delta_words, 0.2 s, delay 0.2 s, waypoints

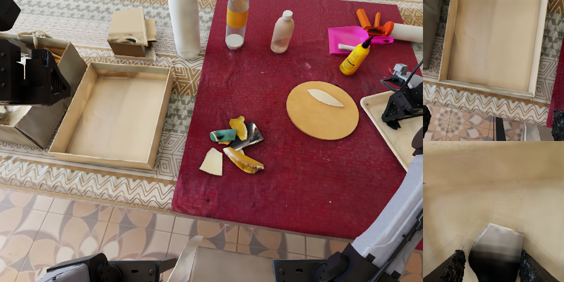R 514 535 339, -13 99 -3, 98 13 16, 44. L -263 254 209, 1 89 45, 100 -1 0, 94. Camera 552, 0 90 44, 100 0 0

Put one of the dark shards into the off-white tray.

R up 50 ccw 1 tipright 2 open 10 L right 80 down 40 tipnear 6 ccw 15 tipright 4 close 11
